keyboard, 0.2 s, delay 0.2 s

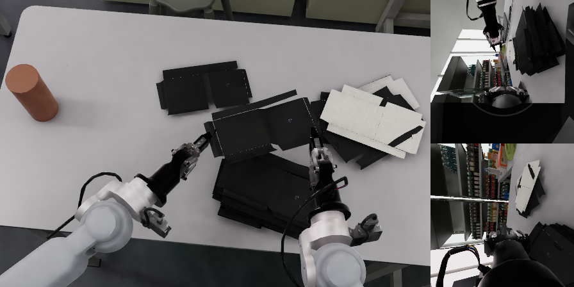R 201 964 394, -8 24 97, 6 97 -24, 25. L -5 972 405, 65 14 75, -11 99 -9, 1. Camera 1117, 0 93 36, 100 0 0

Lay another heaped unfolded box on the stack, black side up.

R> d5 r6 s24 L> f1 x1
